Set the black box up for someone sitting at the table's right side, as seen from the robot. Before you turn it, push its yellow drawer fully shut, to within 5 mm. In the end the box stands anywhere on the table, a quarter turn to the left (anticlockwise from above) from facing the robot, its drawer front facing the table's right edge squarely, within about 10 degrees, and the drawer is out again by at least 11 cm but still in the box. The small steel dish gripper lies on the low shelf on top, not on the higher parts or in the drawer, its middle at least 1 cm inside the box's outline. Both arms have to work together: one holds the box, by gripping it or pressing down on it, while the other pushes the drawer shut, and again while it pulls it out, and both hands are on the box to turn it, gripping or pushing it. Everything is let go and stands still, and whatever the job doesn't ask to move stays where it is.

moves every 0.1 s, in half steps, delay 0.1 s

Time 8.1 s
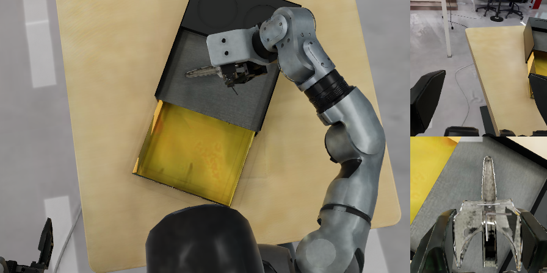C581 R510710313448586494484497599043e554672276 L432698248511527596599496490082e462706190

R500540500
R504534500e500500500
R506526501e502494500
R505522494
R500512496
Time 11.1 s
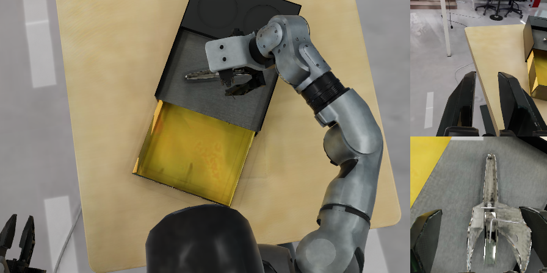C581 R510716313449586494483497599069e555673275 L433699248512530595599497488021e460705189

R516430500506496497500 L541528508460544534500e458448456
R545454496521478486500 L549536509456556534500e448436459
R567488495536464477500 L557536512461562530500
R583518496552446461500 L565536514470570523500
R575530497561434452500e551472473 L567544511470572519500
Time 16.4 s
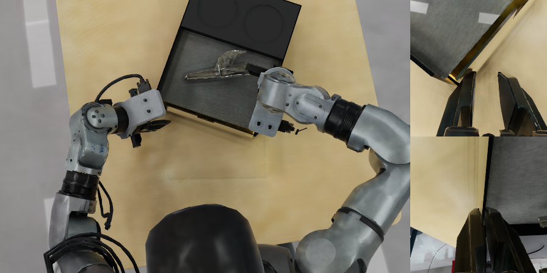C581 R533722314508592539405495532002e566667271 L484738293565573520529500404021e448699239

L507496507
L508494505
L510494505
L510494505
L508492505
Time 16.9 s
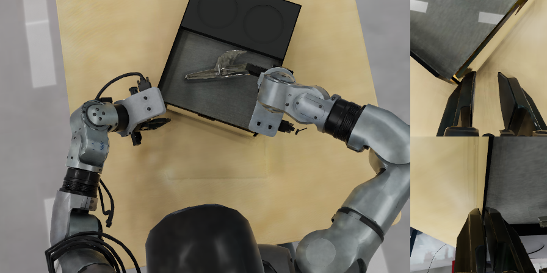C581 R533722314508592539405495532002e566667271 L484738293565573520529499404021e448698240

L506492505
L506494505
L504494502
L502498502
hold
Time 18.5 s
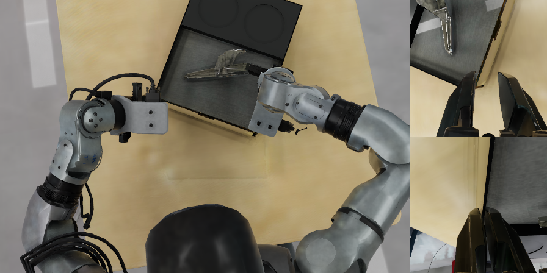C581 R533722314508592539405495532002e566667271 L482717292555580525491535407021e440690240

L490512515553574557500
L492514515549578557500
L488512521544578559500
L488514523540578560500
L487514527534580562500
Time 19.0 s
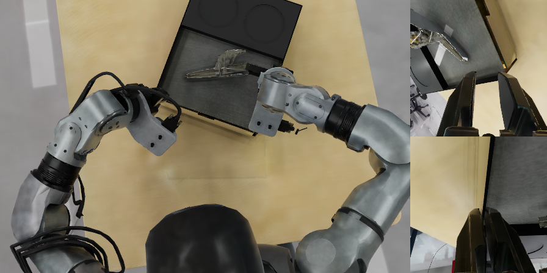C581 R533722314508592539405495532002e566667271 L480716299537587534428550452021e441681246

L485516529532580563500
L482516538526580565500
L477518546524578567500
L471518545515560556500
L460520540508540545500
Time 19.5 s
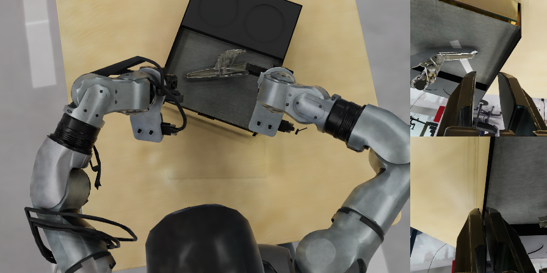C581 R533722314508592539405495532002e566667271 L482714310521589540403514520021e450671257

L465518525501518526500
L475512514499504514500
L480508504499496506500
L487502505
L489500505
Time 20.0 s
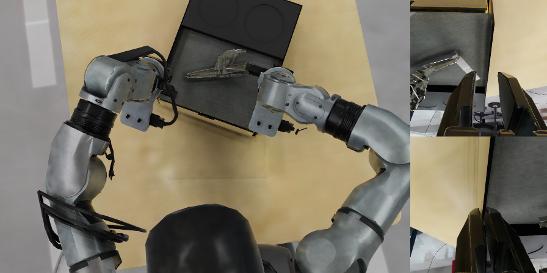C581 R533722314508592539405495532002e566667271 L479716314514591538406500535021e457666261

L492502503
L492500503
L494500501
hold
hold
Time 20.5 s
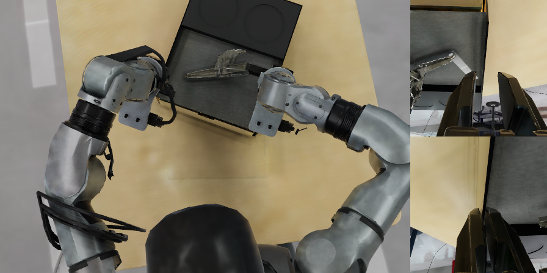C581 R533722314508592539405495532002e566667271 L477715315512591539406498533021e456666261

hold
hold
L502508500
L504516500
L504528502
L504538504
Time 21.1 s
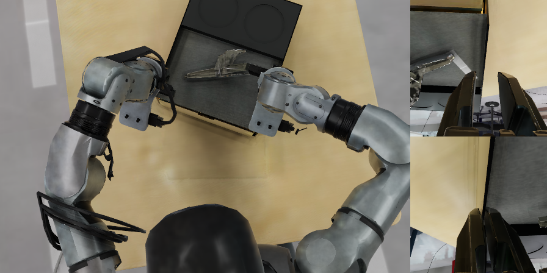C581 R533722314508592539405495532002e566667271 L478717315513591539405500532021e456667260

L502540504
L498538504
L498528504
L498518502
L498510502
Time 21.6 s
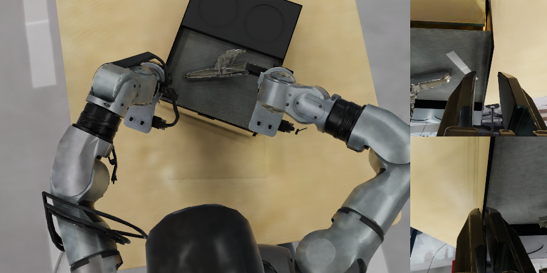C581 R533722314508592539405495532002e566667271 L478724315513591539405500532021e457671260

L498506500
hold
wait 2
R500500500500500500507 L500502500500502502495
L500502500500502500495
L500500500500500500494
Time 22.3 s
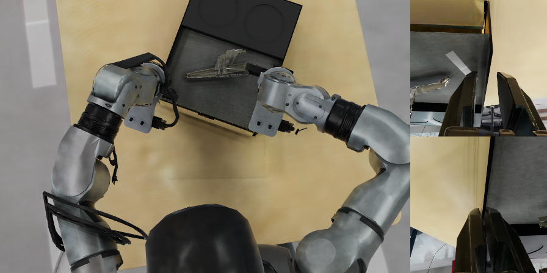C581 R533722314508592539405495532002e566667271 L478725315513591539405499533017e457671260

L500500500500500500494
L498500500500500500494
L500500500500500500495
L500500500500500500495
L500500500500500500495
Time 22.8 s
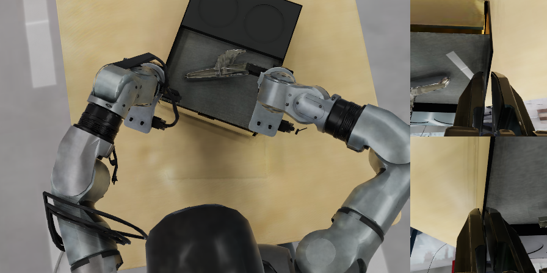C581 R533722314508592539405495532002e566667271 L478725315513591539406499533005e457671260

hold
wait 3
R502500500500496500500 L498500496498496502507
R500500500500494500500 L499500490498494502500
R500500502500486500500 L499500474494484501500
R500500504500478500500 L496500459490478501500
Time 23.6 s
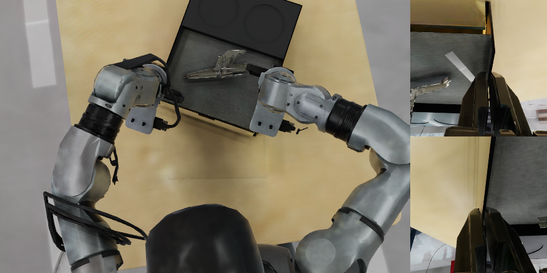C581 R533722314507592539405495530002e566666271 L478725314511591539405499531002e457672260

R498500504502466500500 L502498440484468500500
R495498506502460498500 L501500426480462502500
R489500507502454498500 L510498417476456500500
R487500511500450498500 L515498411474452497500
R483500512500446498500 L517498409472448495500
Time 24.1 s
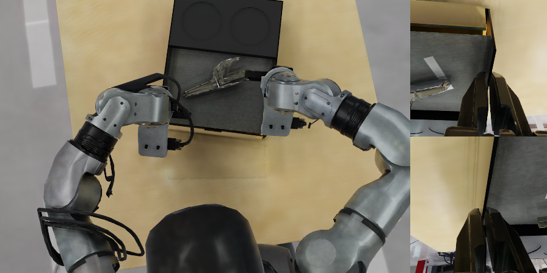C581 R531722315497592540400495504002e567664270 L478726300499595530400498504003e451680256

R481500510500446498500 L523496412473448491500
R475502510500446498500 L526498416471446491500
R471502509500446498500 L528500420469446489500
R467502509500446498500 L534500425467446487500
R465502507500446498500 L537500427468448483500
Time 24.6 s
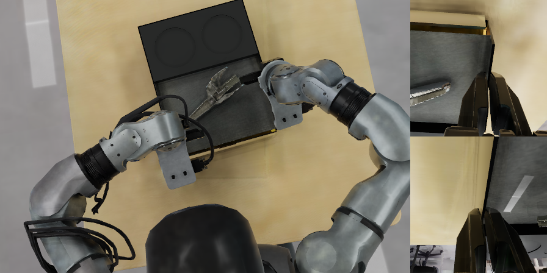C581 R525722316482592536407496465002e564662272 L481726282496599510406500466002e447681252

R459502506500446500500 L539500434466448479500
R455500504500446500500 L540500438464446474500
R450500501498446500500 L542500444463446468500e491508489
R450500501500448498500 L546500446463446464500e487508485
R446502499500446498500 L545500454468448463500
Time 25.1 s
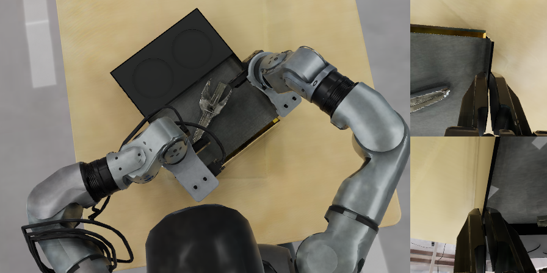C581 R515722317470592526427496432002e557661276 L489727267513598487427500432003e445683250

R444502498500446498500 L546500458470448461500
R437502492498444500500 L546500466474448459500
R437502492500446498500 L543496474478446458500
R437500488500446498500 L540494482486446462500e486536456
R435500486500446498500 L537494490491446467500e492536457
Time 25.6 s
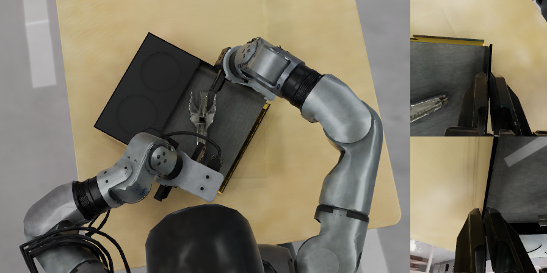C581 R501722315463592513459496409002e547661278 L499727257547586479459500409003e442689243

R432502479498444498500 L535494495495446473500
R432502477500444498500 L532494501496446476500
R438502474500448498500 L526494505500448482500
R442502474500452498500 L519494508501452486500
R450502473498458498500 L513494509503460492500
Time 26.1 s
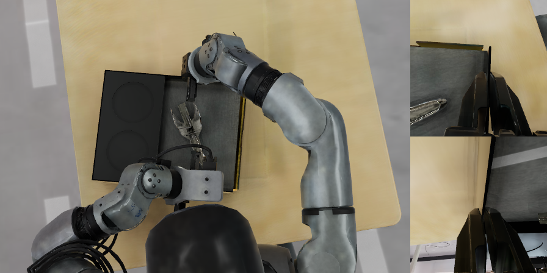C581 R486722309461592498497497400002e534661279 L508727256566575498497500400002e443698234

R464500480500466496500 L509496511505466494500
R478502484500476496500 L507496511504476496500
R489500491500484496500 L503496508504484496500
R496500496500490496500 L501496506504490496500
R500500498500494496500 L501496506504494498500
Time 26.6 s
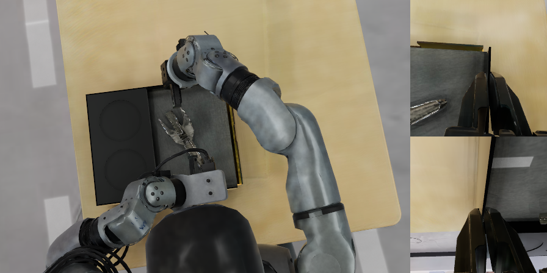C581 R479722305462592491516497401002e527662277 L510727256567573510515500401002e447703230

R504500498 L501496506
R506500501 L500496504
R506500501 L500496504
R506500501 L501496506
R506500501 L501496506
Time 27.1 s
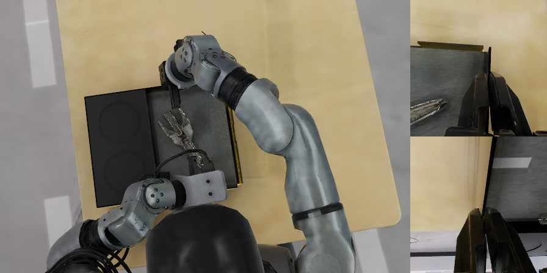C581 R478722305462592490518497402002e526662277 L510727256567573511517500401002e447703230

R506500501 L500498504
R504500500 L500498504
L500498504
L498500504
hold
R502502500498500500514 L498500504500498500490
R502502500498500500513
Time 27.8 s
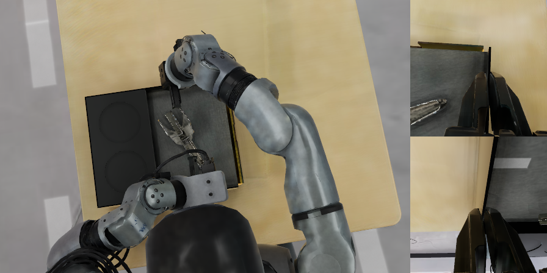C581 R479722305463592490519496402004e526662277 L511727257568572512517501401002e447703230

R500500502500500502508
R496500504 L503502492
R496500502 L505500492
L505500492
R498486502 L505500492
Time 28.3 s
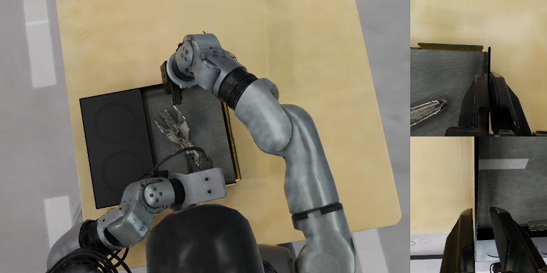C581 R479722305463592488518495402014e526662277 L510727258567573515519502402002e447703230

R500472502500502500500 L505500492
R510458499494522503500 L505500494
R517452494483542506500 L505500494
R528466485469566511500 L503500494
R530482479460580514500e546470505 L502500496
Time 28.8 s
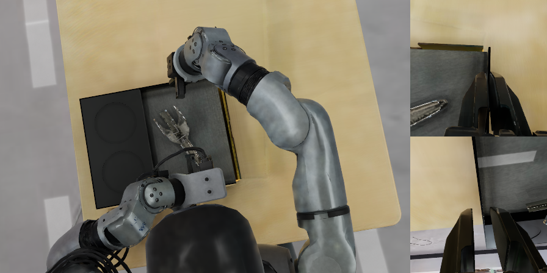C581 R482715307460591492502492400014e531657278 L510727258567573514519502402002e447703230

R534490477454588516500e554482503 L502500496
R536494479450590515500
R538494478446590519500
R533490475446586521500
R535490473443584523500 Le492492503
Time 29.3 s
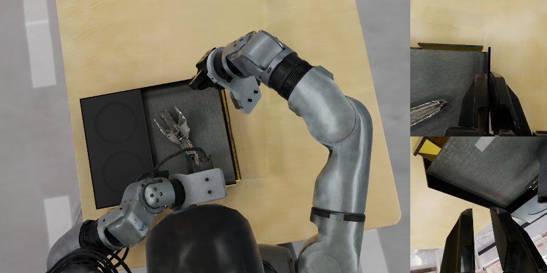C581 R494713308448585498442462428014e544654278 L510727258567573514519502402002e447703230

R533490471442582522500 Le491492505
R541492472439582524500
R539492468437580526500
R548496465435578528500
R554500463433576527500e570518459
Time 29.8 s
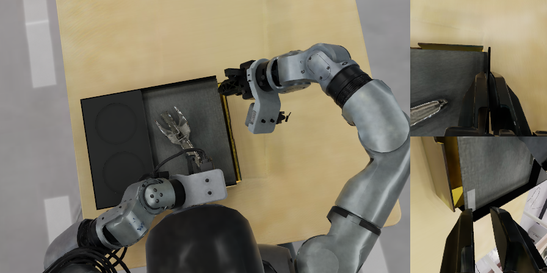C581 R509714306437577502423437497014e561657274 L510727258567573514519501402002e446702230

R546508460427574527500e558522462
R534506461425572527500
R510502465421568524500
R502512462413568522500
R492518459408564517500
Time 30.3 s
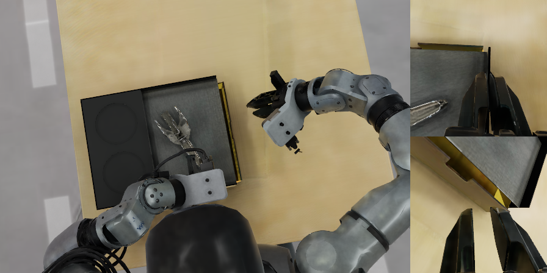C581 R522720298428570501450447568014e572661267 L510727258567573514519501402002e446702230

R490520459404562515500
R487516469422550512500 Le491490505
R488512477439538510500e507520493 Le491490505
R493504487465522505500e507514493
R490494499485512505500
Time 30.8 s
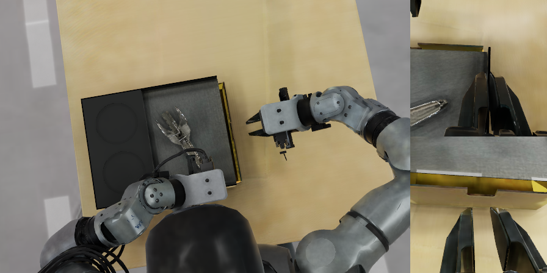C581 R523727290423563491484494598014e573664266 L510727257567573513518501402002e445701231

R490490501495504506500
R494494499497502506500
R494494499497502506500
R494494499
R496496500
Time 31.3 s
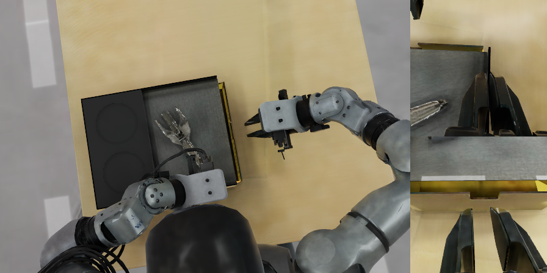C581 R522727289422562491486498599014e573665265 L510727257567573514519501402002e445701231

R496498500
hold
hold
hold
hold
R492506499500500500485
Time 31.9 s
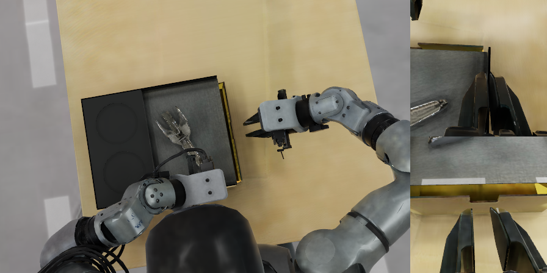C581 R521726289421560490487498599014e573666265 L510727258567573514519501402002e445701231

R484510500500500500485
R474520501
R468528503
R470528501
R476524500
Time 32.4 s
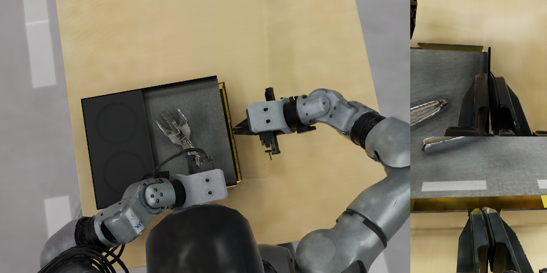C581 R515729289420559490487499599000e570668267 L510727257567573514519501402002e445701231

R486518501
R490516499
R498514500
R504512500
R516512504
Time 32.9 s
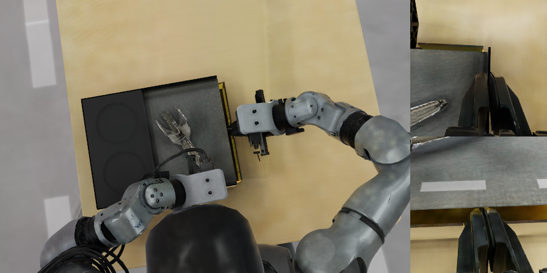C581 R512732289420559490487499599000e568671269 L510727257567573514519501402002e445701231

R524510504
R541508508503496494500
R559508510503498490500
R577508514503500486500
R585508514504500482500
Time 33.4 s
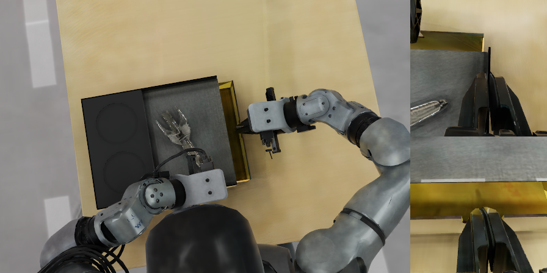C581 R518733290421560490486498599000e570671267 L510727257567573514519501402002e445701231

R589510515504500480500
R593510515502500480500e520502480
R591510515502500482500e516508481
R591508519504500480500
R575510513502500480500
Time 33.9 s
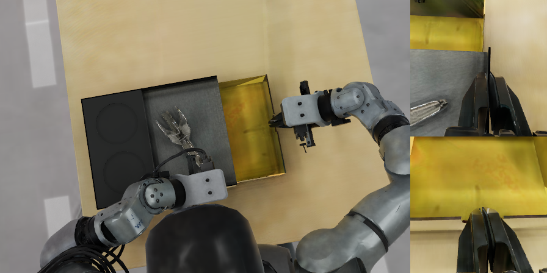C581 R535733294426567491485497599000e573671264 L510727257567573514519501402002e445701231

R561510510502504484500
R540510504499504488500
R526510501499504492500
R518510500497504494500
R516510500497504494500
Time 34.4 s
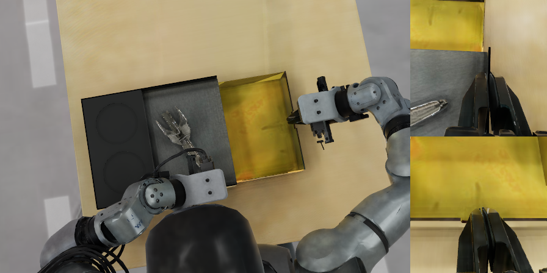C581 R543733295430571492484495599000e574672263 L510727257567573514519501402002e445701231

R516510500497504494500
R512510497497504494500
R512510497497504494500
R510508497498502496500
R510508497
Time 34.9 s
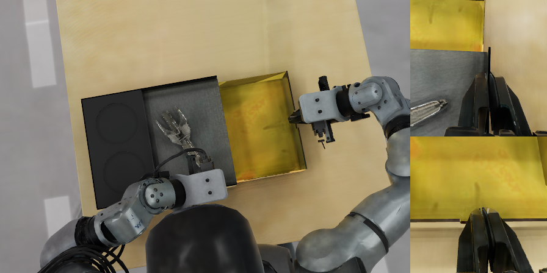C581 R543733295431572492484496599000e574671263 L510727257567573514519501402002e445701231

R510496497 L500498500500500500524
R510486497496502496500 L500498500500500500524
R513450489 L496504502500498502517
R511416487 L492508501
R510414481 L494494501
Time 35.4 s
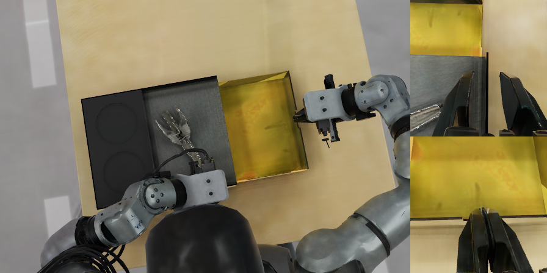C581 R546727295432573494487496599000e576667262 L511726257568572513517502402024e445701232

R506428477 L494482499
R502460484 L484454498
R499480494 L474436499498500498500e491474529
R496494500 L442432500498502496500e448448499
R498494502 L414440499497506494500
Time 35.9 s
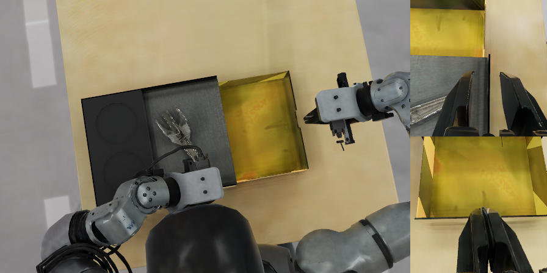C581 R547717292432573492486498599000e579658257 L507718258568572514518502402025e443698233

R500494502 L393448503499508490500
R500496502 L391448507502510484500
L408458513505508486500
L428466517509506493500
L460478516508502497500
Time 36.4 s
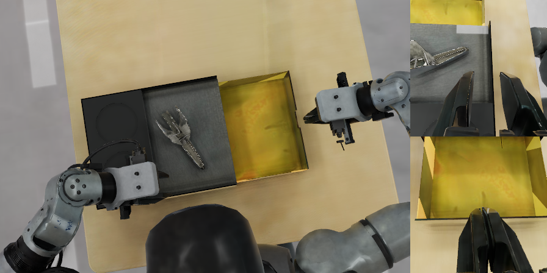C581 R547716292432573492486498599000e579658257 L486709257573568507513496401025e429684218

L479490510
L491496507
L492500503
L492502503
L494502503
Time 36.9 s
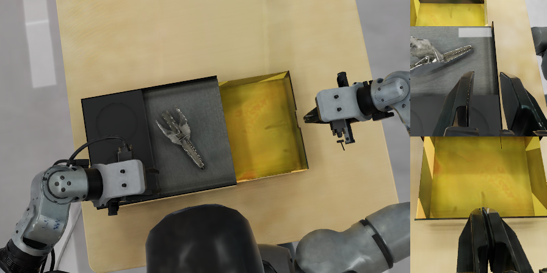C581 R547716292432573492486497599000e579658257 L483707258574566508512499401025e429683216

L494502503
L496500504
hold
hold
hold
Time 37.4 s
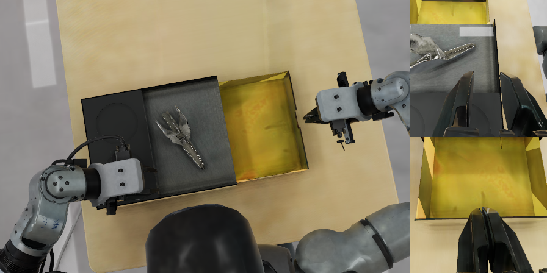C581 R547716293432573492486497599000e579658257 L482707259574567509513499401025e429683216

hold
hold
hold
hold
hold
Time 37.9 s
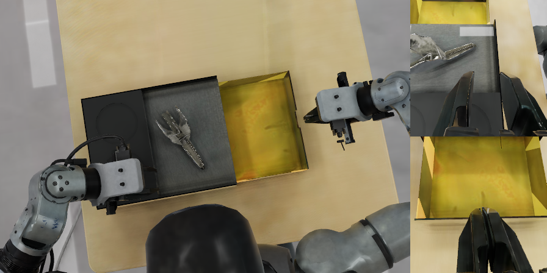C581 R547716293432573492486497599000e579658257 L482707259574567509513499401025e429683216

hold
hold
hold
hold
hold
